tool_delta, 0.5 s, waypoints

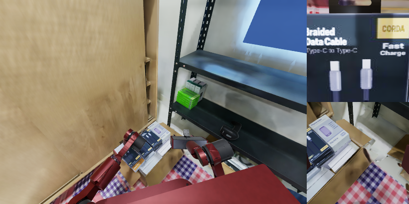R 166 605 411, 2 68 73, 100 0 -3, 92. L -191 802 437, -23 95 21, 69 1 73, 86. Base. Head -14 40. Camera 1088, 0 64 77, 100 0 0

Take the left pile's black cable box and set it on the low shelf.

R500500500500500500501 L503504482499500503489 B500500500
